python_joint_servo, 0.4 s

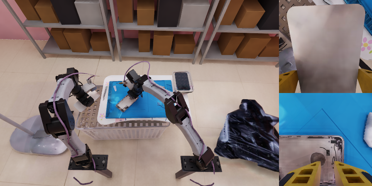R joints 41 146 129 -52 -4 -8, 427 77 35, 22 30 -93, 77 -64 -2, 17. L joints 11 102 81 -63 8 52, 344 359 109, 11 -12 -99, -66 -75 1, 78. Camera -153 7 956, 54 2 -84, 2 -100 -2
right.servo_j([0.711, 2.548, 2.256, -0.910, -0.078, -0.148])
right.gripper.move(0.017)
left.servo_j([0.200, 1.787, 1.407, -1.104, 0.136, 0.912])
left.gripper.move(0.078)

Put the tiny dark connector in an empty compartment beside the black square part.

right.servo_j([0.723, 2.566, 2.290, -0.907, -0.051, -0.123])
right.gripper.move(0.016)
left.gripper.move(0.075)
